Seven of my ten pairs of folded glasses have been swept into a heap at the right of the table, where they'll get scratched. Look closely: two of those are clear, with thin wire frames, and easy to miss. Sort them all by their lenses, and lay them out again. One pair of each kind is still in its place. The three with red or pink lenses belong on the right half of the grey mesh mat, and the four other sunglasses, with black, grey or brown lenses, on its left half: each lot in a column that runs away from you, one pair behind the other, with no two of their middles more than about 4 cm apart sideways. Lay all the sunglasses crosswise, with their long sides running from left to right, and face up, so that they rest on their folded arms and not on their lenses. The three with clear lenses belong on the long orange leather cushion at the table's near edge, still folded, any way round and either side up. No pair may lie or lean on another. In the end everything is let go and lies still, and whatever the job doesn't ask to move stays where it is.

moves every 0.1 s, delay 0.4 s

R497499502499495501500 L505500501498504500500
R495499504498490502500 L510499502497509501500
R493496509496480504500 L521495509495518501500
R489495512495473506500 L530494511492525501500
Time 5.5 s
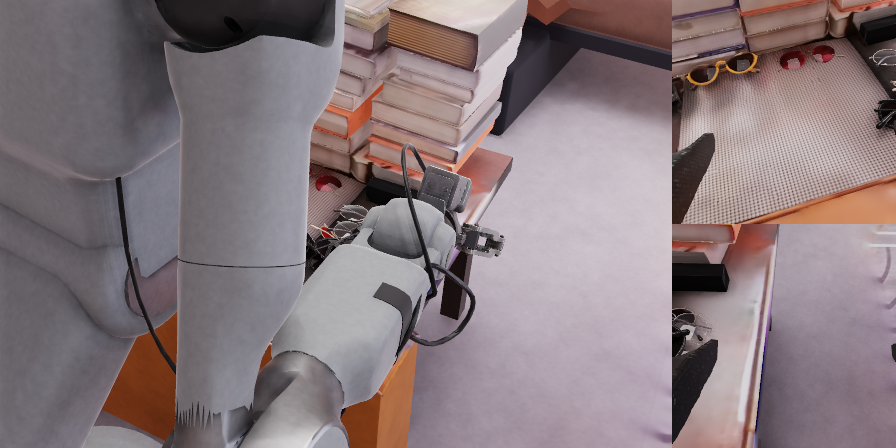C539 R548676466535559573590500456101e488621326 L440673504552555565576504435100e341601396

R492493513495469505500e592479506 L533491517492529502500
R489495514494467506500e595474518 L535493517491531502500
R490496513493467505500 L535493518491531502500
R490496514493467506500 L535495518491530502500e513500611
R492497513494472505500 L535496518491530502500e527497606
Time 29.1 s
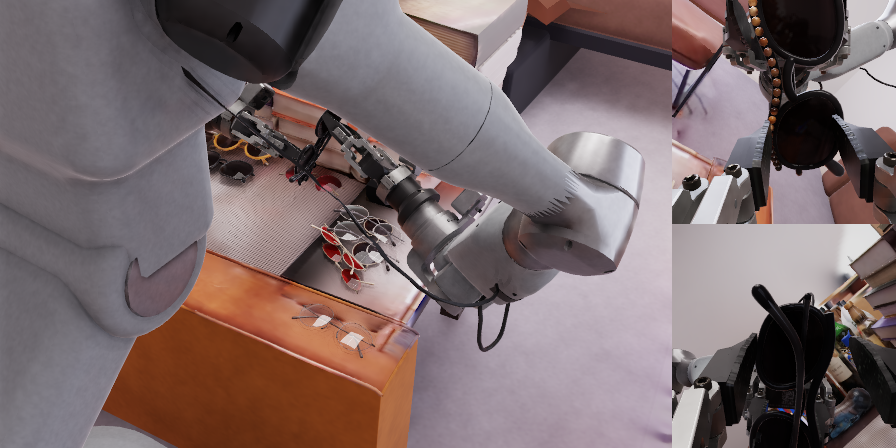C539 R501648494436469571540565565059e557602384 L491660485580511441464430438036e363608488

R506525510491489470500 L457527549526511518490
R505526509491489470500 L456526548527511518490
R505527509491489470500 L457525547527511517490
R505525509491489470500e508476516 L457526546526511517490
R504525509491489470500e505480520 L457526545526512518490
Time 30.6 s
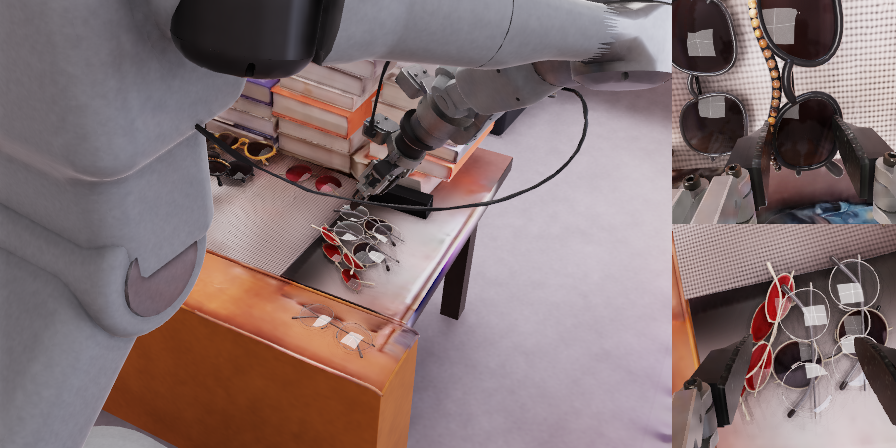C539 R512692501463590522565508575064e565573410 L431705545501600501450501414036e361585504

L499504501500500501524e501506497
Re500494504 L501501500500499500520
Re500494505 L499501501500499500506
hold
hold
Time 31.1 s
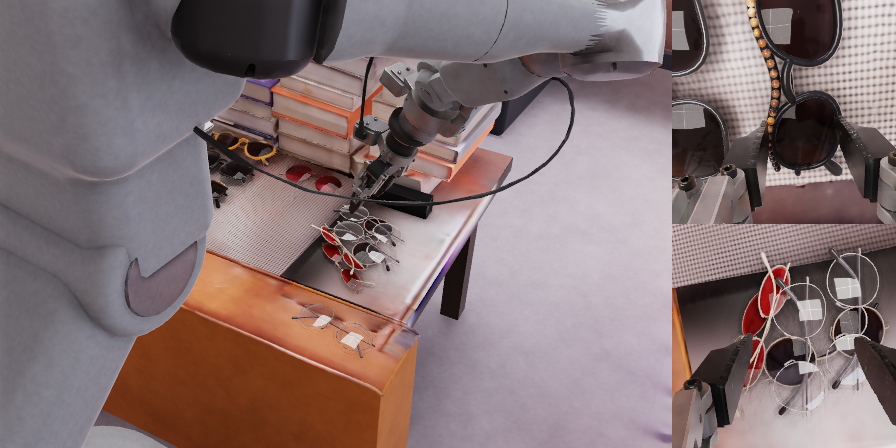C539 R513693502467592521564506576064e563572414 L431713545500600500450500414054e364590503

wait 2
R497507502 L500491500
R495514504 L500481500
R492524505 L501469502
R492531505499501499500 L503462502
R493527504 L503467502
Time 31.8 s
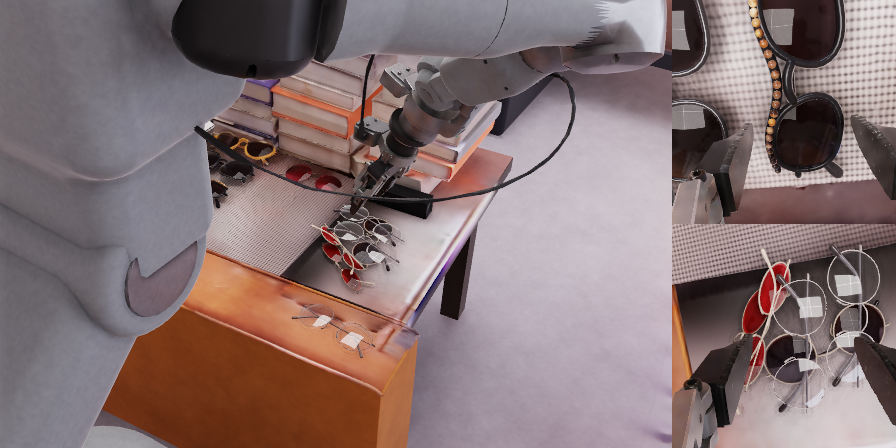C539 R512694502467592521564505577064e562573416 L430713544499600500450499413059e364590503

R495523504 L503475501
R497522505 L502481500
R497518502 L502488501
R500512500 L502494501
R501508501 L500498500
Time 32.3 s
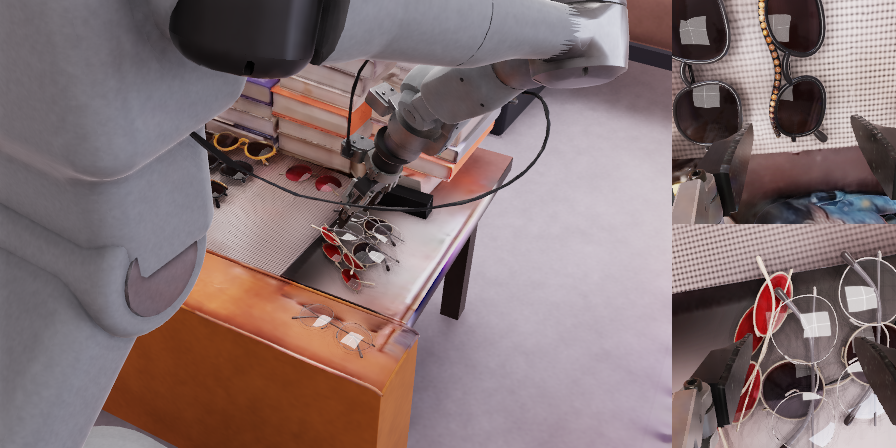C539 R508705505468592521564505576064e557579421 L430699545499600500450500413059e359584504

R500507501
R500505500499500500472
R502503499499500500472
R502502499499501500479
R502501499500501499490
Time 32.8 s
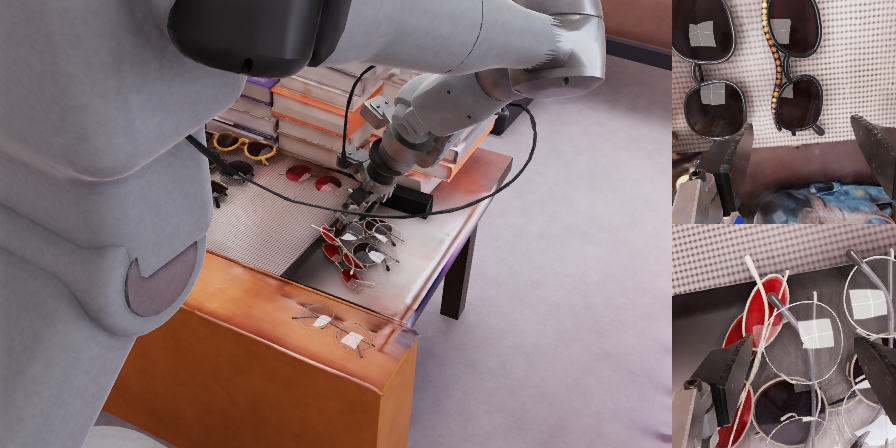C539 R506710506468592521565506576064e554582423 L430696545500600500450500413059e358583504

R501494499500500499490
R501486498500500500490
R502479500
R501478501 Le499504497
R499480502 Le499504497
